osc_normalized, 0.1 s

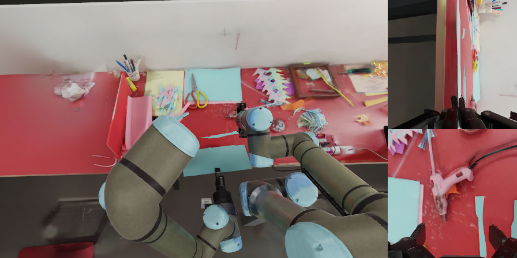R 328 -156 117, 47 3 -88, -88 -6 -47, 88. L 125 -56 32, 94 5 -34, 34 1 94, 3. Camera -172 45 1017, 46 0 -89, -3 -100 -1

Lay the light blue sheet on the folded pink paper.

[0.025, -0.044, 0.035, 0.000, 0.000, 0.000, -1.00, 0.006, 0.013, 0.058, 0.000, 0.000, 0.000, 1.00]
